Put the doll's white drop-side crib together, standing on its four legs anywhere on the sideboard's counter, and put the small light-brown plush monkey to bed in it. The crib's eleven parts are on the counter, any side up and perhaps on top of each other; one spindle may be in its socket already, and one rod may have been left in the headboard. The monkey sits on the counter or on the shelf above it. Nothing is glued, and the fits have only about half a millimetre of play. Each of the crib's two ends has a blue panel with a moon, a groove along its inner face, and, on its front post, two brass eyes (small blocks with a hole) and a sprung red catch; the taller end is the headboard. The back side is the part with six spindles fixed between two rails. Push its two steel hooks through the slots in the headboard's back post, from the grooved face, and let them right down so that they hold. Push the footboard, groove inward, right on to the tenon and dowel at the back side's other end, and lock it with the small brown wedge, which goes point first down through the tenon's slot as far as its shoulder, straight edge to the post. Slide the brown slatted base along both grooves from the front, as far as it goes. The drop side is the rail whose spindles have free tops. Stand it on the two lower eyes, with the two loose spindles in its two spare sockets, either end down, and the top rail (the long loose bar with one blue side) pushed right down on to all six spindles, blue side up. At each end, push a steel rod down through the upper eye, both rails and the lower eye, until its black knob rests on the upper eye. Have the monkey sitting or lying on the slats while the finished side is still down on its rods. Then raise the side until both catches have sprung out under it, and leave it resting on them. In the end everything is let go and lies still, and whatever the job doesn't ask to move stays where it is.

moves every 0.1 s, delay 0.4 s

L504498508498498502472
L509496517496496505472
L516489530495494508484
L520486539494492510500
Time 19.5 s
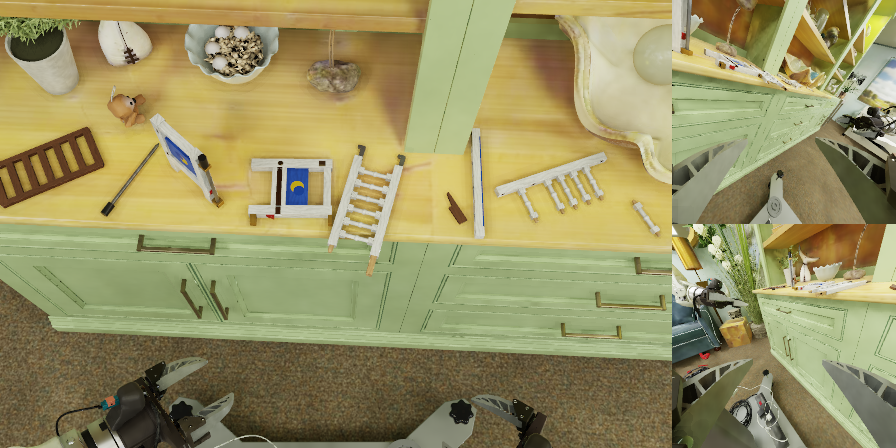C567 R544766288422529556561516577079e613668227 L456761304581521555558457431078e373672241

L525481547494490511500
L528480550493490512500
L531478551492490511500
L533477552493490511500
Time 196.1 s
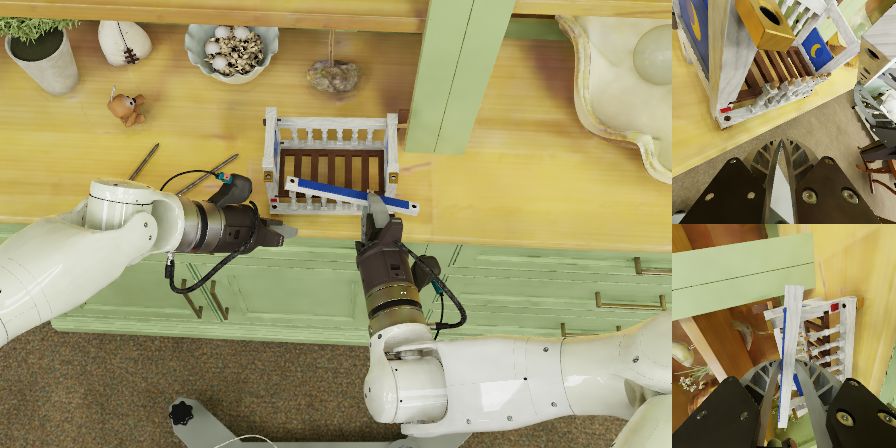C567 R509731364486513598484598485014e584673286 L484750358569568525570446453000e391668282

R494506507505500495490
R496508507
R499504505
R499502502e501504498
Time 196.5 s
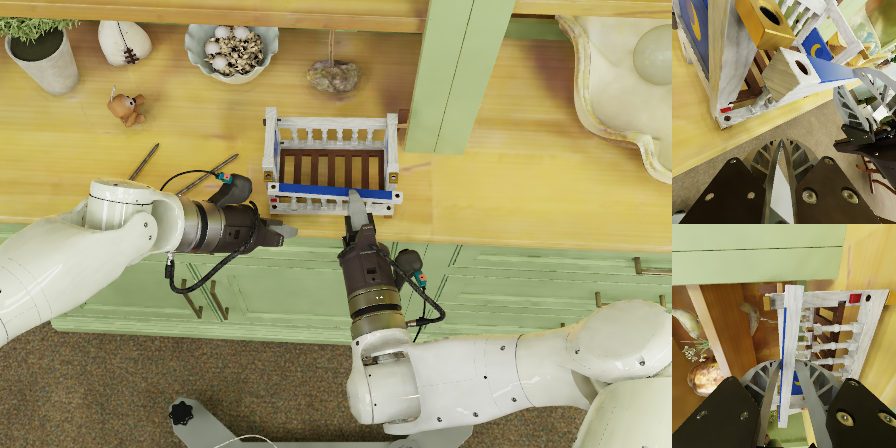C567 R504733367485502599498600498014e576679290 L484750358569568525570446453000e391668282

Re502503497
hold
hold
hold
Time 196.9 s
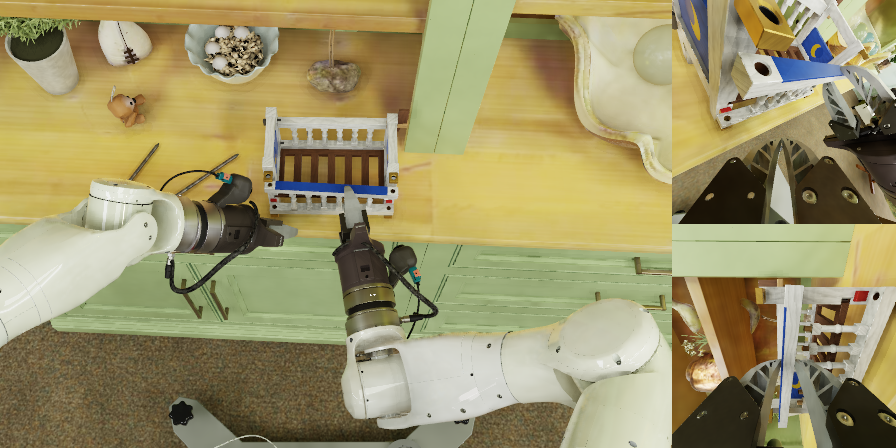C567 R503735369485500599500600500014e573681291 L484750358569568525570446453000e391668282

R501501504501499498490
R501502507501498496490
R500501508500498496490
R499499505
R499498502
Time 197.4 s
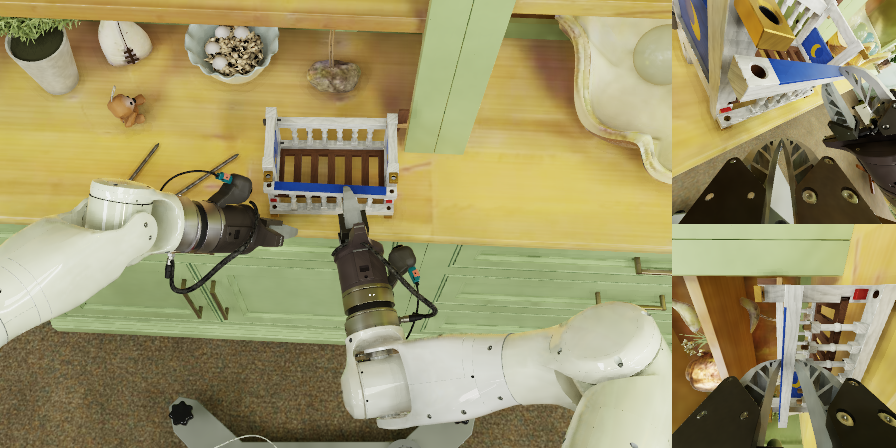C567 R503736370485500599501600500014e574682290 L484750358569568525570446453000e391668282

hold
R499500500
hold
R499502500
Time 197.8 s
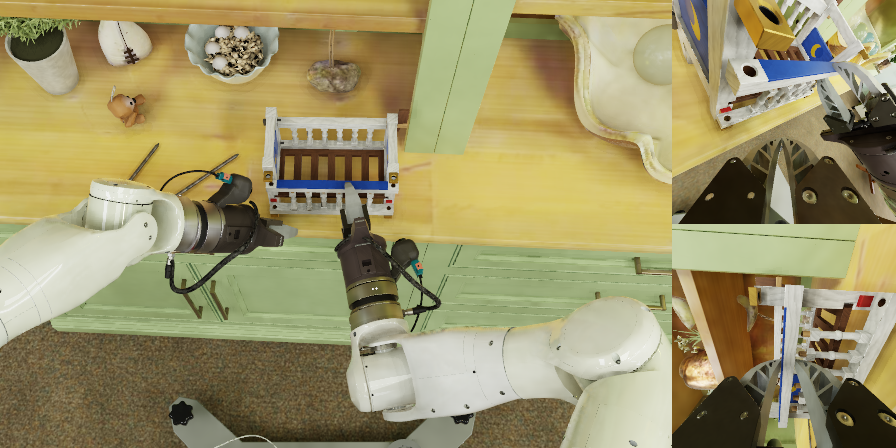C567 R504737371483501599504600499014e573680291 L484750358569568525570446453000e391668282

R499502500
R499504500
R500505499
R500505499
R499504499
R499503499
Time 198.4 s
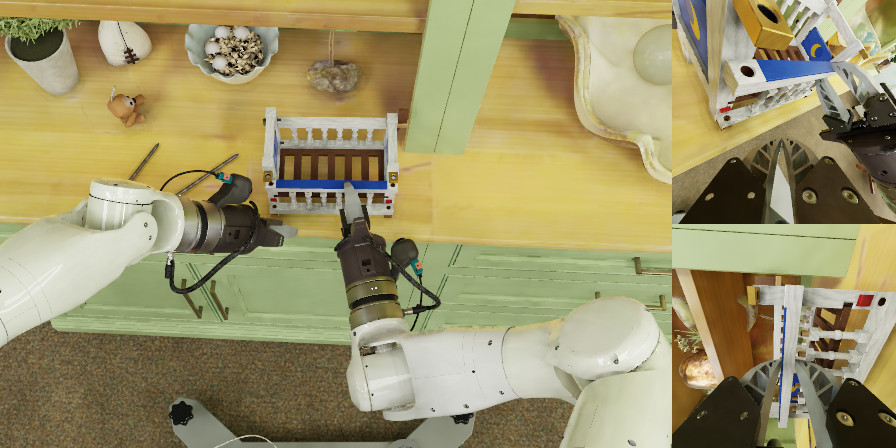C567 R504737372483501599504600500014e573681291 L484750358569568525570446453000e391668282

R500503499
R500502499
R500502499
R500502499
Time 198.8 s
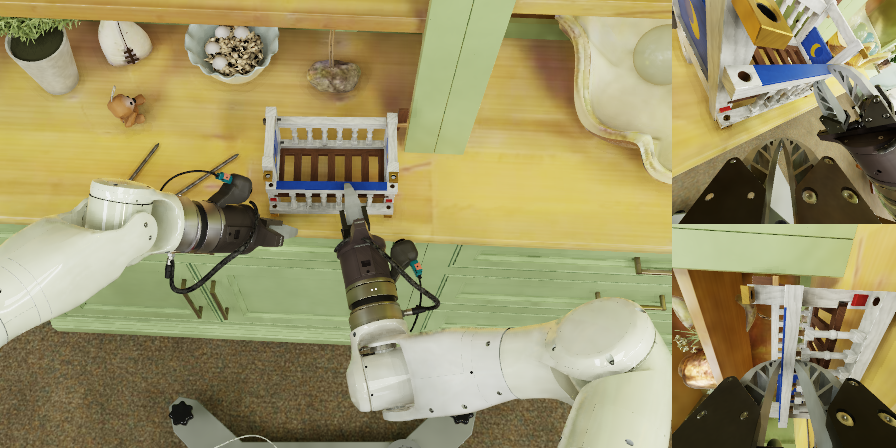C567 R504738372483501599504600500014e572681291 L484750358569568525570446453000e391668282

R500502499
R500502499
R500502499
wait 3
R500501500
R500502500
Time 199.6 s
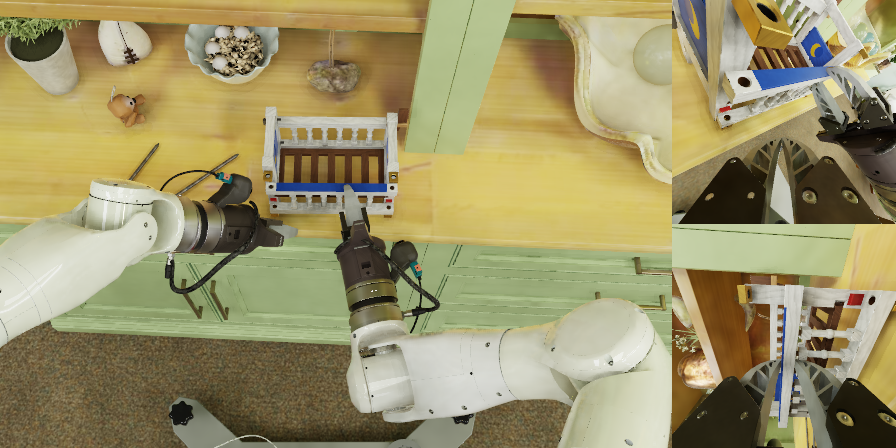C567 R504739372483501599504600500014e572682291 L484750358569568525570446453000e391668282

R500503500501500500490
R500503500
hold
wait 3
R499501500
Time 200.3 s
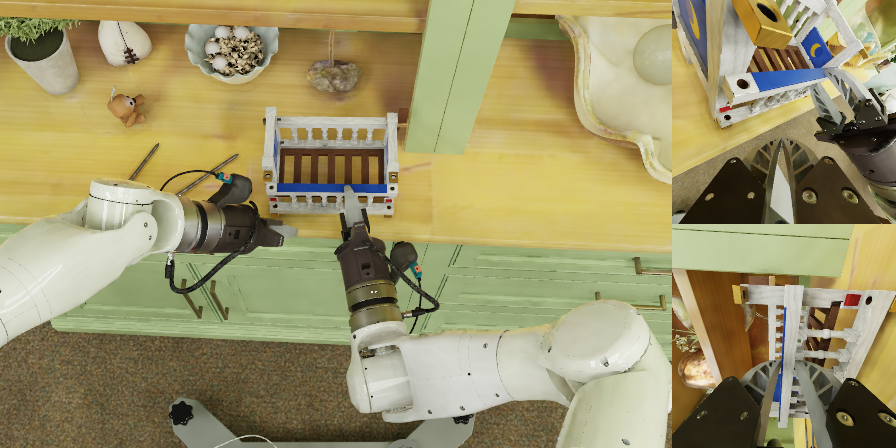C567 R504739372483500599504600501014e572683291 L484750358569568525570446453000e391668282

R499500500
hold
R499499500
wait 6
R500500500500500500514 L489499502502501503530
R500500500500500500509 L479499505504503506530
R500499500500500500506 L461498510506505510521
L449498514508506513500
R500499492 L439498517509507515500
R501499484 L437498517509508515500
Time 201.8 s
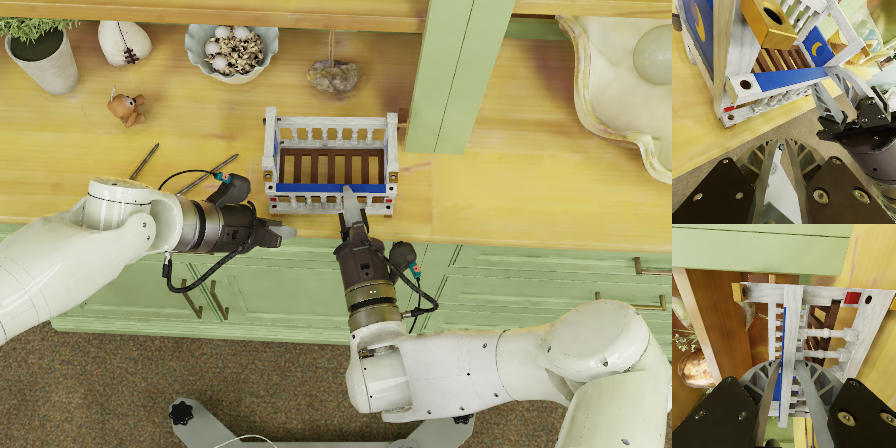C567 R503740372483500599504600500022e572683291 L481750359567570525571450450026e390666281

R504502471 L435497518509508516500
R508502464 L435497517509508516500
R516504465e525510479 L443496515507508514500
R523503469e528508477 L450498513505507513500
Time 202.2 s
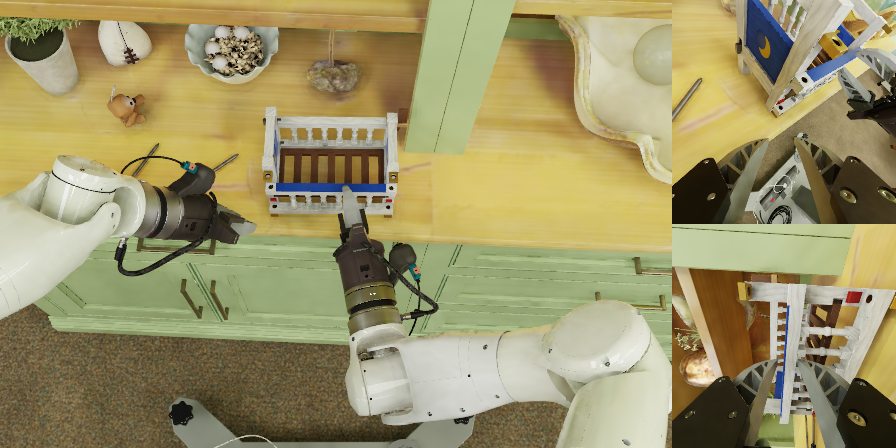C567 R503739369483500599504600501022e573683289 L459750364555579527572472436029e388661279

R537503479 L463498511504505510500
R543501486 L474498508503504507500
R545500492 L483499505501503505500
R541499494e527488479 L486499503501502504500
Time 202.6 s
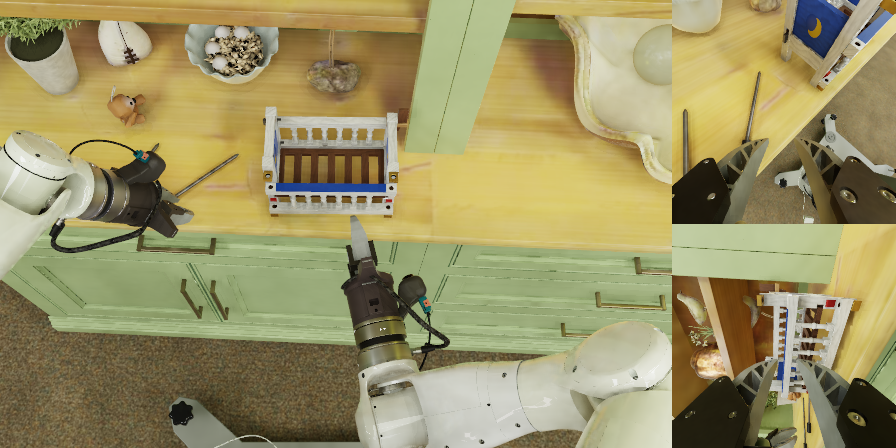C567 R509739355483500599504600501022e581685284 L435749370541586530567494426029e387656279

R531500496e521492480 L494499502
R525501496 L497499501
R516501496
R513500498
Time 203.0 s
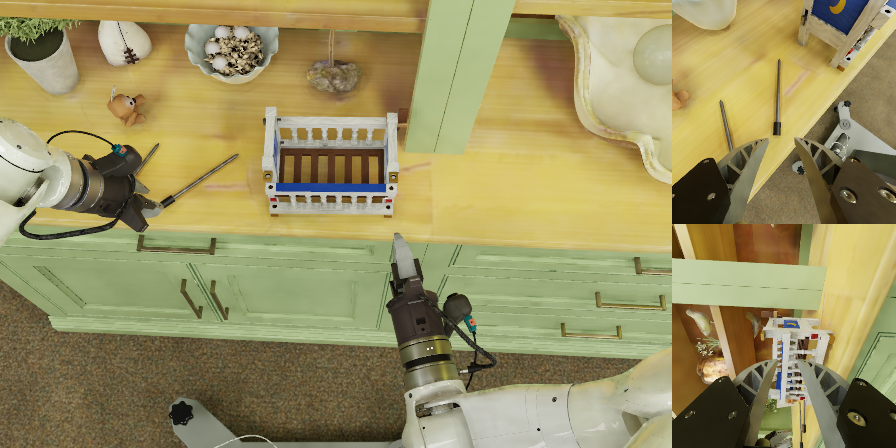C567 R525739351482500598504600501022e591681277 L427749373536588531563501423029e387654279

R507499499
R502499500
hold
hold
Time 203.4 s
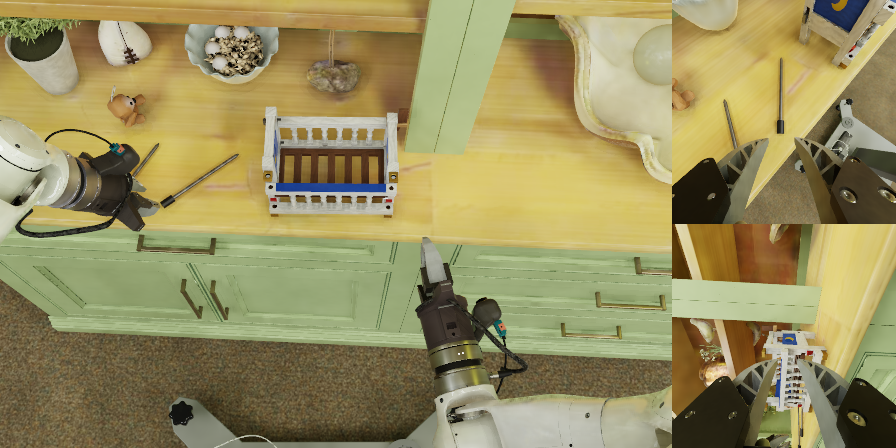C567 R533740350483501599504600500022e597679272 L427749373535588531563502423029e388654279

L502510502
L505519505500501500500
L505517502
L504515501
L504514503
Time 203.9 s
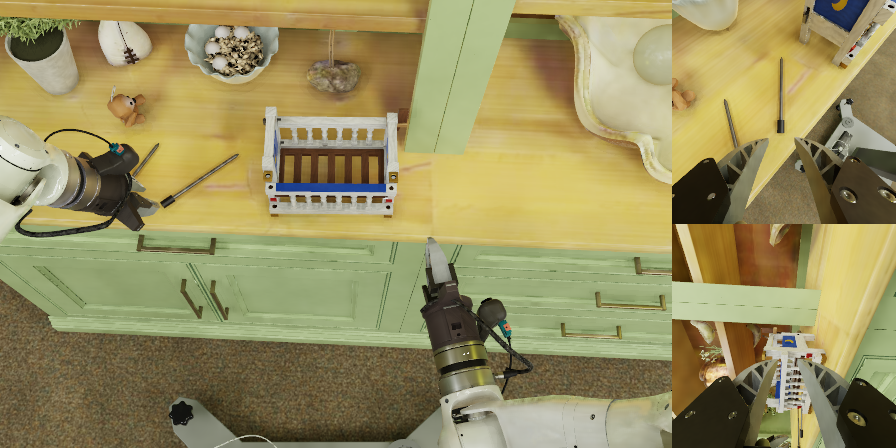C567 R534740350483501599504600500022e597678271 L427749374535588531563502422029e388655280

L504515502
L504513502
L502508501
L502507501
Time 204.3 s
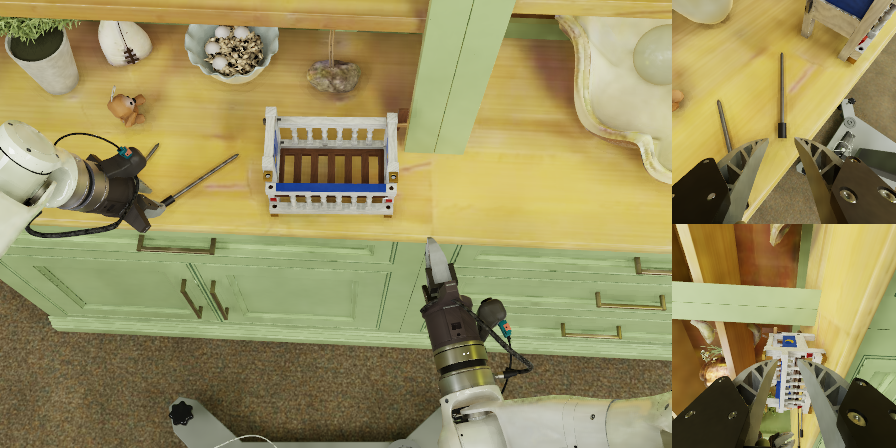C567 R534740350483500599504600500022e597678271 L428755375535588531562502422029e390657282

L503507501
L503507501
L503506501
L503506501
